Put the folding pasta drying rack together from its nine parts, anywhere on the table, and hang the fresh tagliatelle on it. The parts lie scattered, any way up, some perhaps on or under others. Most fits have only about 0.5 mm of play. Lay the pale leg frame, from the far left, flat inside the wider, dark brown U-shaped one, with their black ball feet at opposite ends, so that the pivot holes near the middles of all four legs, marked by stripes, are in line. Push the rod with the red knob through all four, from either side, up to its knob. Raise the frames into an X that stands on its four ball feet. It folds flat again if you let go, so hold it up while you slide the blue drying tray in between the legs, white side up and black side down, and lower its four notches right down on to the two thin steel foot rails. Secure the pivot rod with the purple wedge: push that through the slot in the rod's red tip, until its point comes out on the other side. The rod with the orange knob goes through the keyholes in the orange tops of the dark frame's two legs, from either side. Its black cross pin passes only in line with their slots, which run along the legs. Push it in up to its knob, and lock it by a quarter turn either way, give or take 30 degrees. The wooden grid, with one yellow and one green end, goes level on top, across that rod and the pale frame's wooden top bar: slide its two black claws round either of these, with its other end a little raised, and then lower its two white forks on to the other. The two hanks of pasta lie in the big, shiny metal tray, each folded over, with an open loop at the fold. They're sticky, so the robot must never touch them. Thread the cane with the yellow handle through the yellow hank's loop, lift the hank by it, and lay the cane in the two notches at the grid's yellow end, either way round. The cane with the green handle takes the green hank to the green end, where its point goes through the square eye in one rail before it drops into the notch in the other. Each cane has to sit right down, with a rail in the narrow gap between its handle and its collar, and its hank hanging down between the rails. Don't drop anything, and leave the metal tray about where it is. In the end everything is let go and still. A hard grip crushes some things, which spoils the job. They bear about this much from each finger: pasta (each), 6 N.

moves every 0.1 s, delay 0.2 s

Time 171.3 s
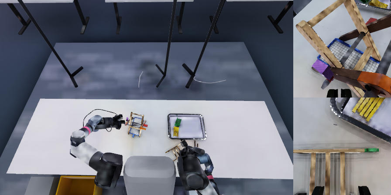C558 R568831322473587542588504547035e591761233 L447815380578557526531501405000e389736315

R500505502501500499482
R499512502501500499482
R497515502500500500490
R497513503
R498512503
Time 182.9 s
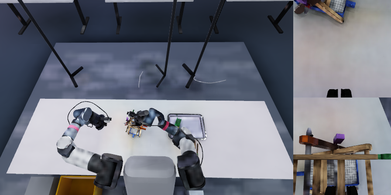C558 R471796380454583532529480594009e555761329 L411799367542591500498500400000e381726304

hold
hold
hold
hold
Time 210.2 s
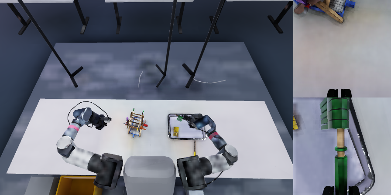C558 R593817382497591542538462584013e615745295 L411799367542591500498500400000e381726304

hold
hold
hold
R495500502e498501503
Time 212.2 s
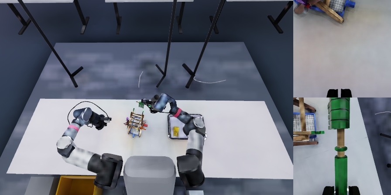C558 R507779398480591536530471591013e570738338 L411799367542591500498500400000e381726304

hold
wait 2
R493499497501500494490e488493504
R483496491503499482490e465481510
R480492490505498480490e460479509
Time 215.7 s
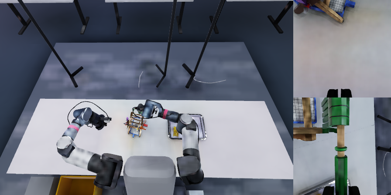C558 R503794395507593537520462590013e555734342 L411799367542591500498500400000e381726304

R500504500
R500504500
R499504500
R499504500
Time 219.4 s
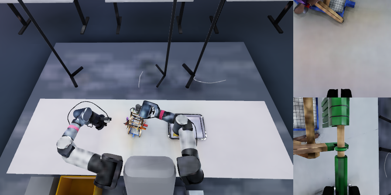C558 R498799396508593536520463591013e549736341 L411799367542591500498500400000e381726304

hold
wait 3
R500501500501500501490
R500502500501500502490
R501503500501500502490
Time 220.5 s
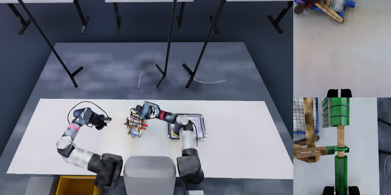C558 R498800396505592538520462590013e551737341 L411799367542591500498500400000e381726304

R500503500
R500502500500500502490
R500502500
R501502500501500502490
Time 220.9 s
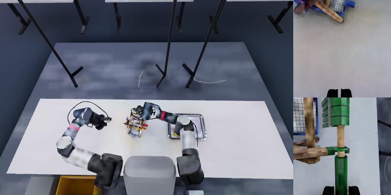C558 R498801396503592539521462590013e552737341 L411799367542591500498500400000e381726304

R500502500
R500502500500500502490
R500502500
R501503500500500502490
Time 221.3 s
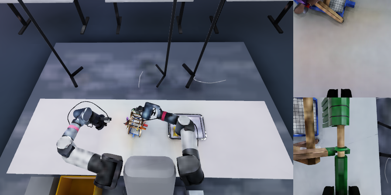C558 R498802396501592539521461590013e553738340 L411799367542591500498500400000e381726304

R500503499501500502490
R500503499501500502490
R500502499500500502490
R500502500500500502490
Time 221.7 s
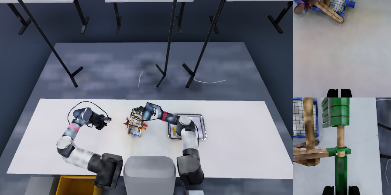C558 R498803396499592540522461590013e555739340 L411799367542591500498500400000e381726304

R500503500500500502490
R500503499500500502490
R500503499501500502490
R500503499
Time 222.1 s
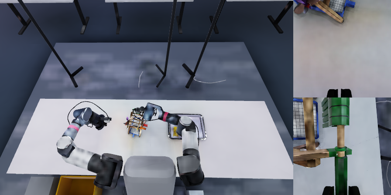C558 R498804396497592540523462589013e556740340 L411799367542591500498500400000e381726304

R500502499500500502490
R500503499
R501502499
hold
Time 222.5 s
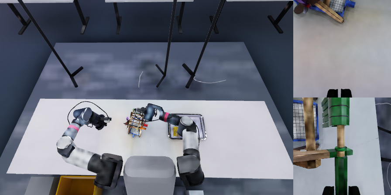C558 R498804396495591541523461589013e557740340 L411799367542591500498500400000e381726304

hold
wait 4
R500500500500500501514
R500500500500500501509
R500500500500500500505
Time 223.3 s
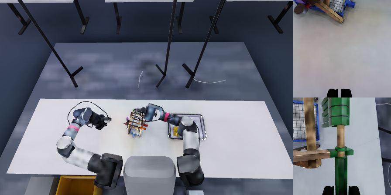C558 R498805396494591541524462589014e558741339 L411799367542591500498500400000e381726304

hold
hold
hold
hold
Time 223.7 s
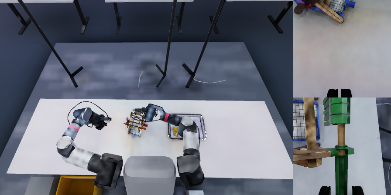C558 R498805396494591541524462589021e559740340 L411799367542591500498500400000e381726304

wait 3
R500477497
R500453494
R500440498
R500442500
R500442501
R500442501
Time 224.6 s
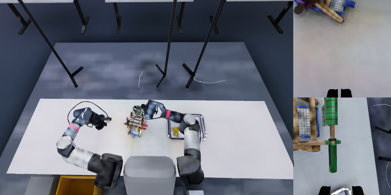C558 R498787394494591540524462589021e560732341 L411799367542591500498500400000e381726304

R500442501
R500442501
R500466502
R500490502e501489500
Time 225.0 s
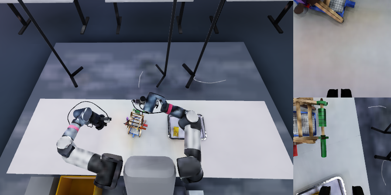C558 R498763394494591540524462589021e559721343 L411799367542591500498500400000e381726304

R502502500e503495500
R502500501
hold
hold
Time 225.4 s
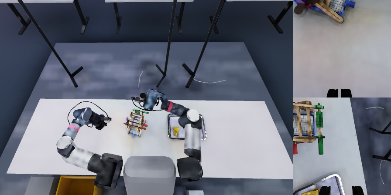C558 R498758394494591541524462589021e559716343 L411799367542591500498500400000e381726304

R500501499e501501500
R499506498499500502500e502505500
R498512497498500503500e504510500
R497518496497500504500e505516500
R495522494496500506500e506521499
R494527491494500508500e507526498
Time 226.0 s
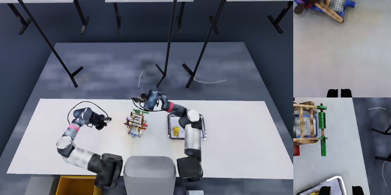C558 R498761394492592539525464590021e560719343 L411799367542591500498500400000e381726304

R494531489494501509500e509530496
R494534487493501510500e510534494
R494536485492502511500e511537491
R495536485492503512500e512539487
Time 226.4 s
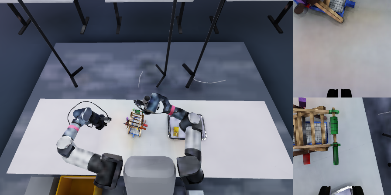C558 R495773390481593532529474592021e563730341 L411799367542591500498500400000e381726304

R497536483492504513500e514542483
R499536483492506514500e515543479
R502536483492508514500e516543474
R505535482492510514500e516543469
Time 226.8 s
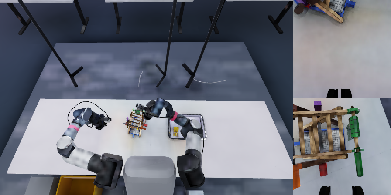C558 R494787384466591523537491592021e568746335 L411799367542591500498500400000e381726304

R509534483492512515500e517542463
R514533483493513514500e517540458
R520532484493515513500e516537453
R524532484494517512500e515533449
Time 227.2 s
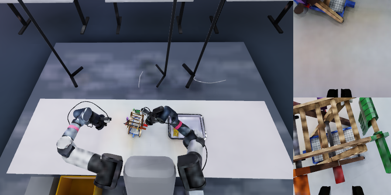C558 R496802377450584520551509586021e575763322 L411799367542591500498500400000e381726304

R531532484494519511500e515529445
R537531482494520509500e513524442
R544530482495521507500e511518440
R548529479496521505500e510512438
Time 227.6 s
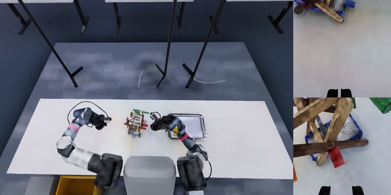C558 R507815370442577527567526569021e581776301 L411799367542591500498500400000e381726304

R554529476496521502500e508506438
R558527473497521500500e506501438
R561524470497521499500e504495438
R562522466497520497500e503490440
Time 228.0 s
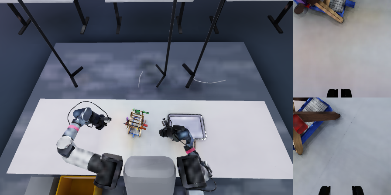C558 R528826361448575540583533545021e584780276 L411799367542591500498500400000e381726304

R564518463498519495500e501486443
R563514460498518493500e499482446
R561510458497517492500e497479450
R558506457497515491500e496477455
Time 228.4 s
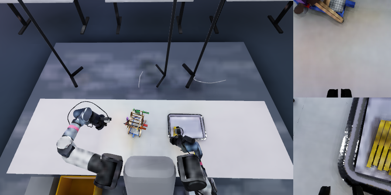C558 R554835347465579550594529518021e585776252 L411799367542591500498500400000e381726304

R555502458498513491500e496475459
R550498459498511491500e495475464
R545496461498509491500e494476469
R540494465498508491500e494477474
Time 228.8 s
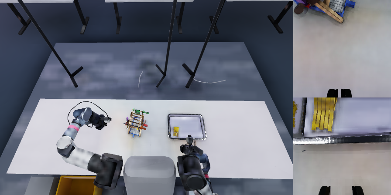C558 R577837329487584553598517497021e583767234 L411799367542591500498500400000e381726304

R534493469498507492500e495479479
R527492475498505493500e495482483
R522493480498504494500e496486487
R516494486499503496500e497489491
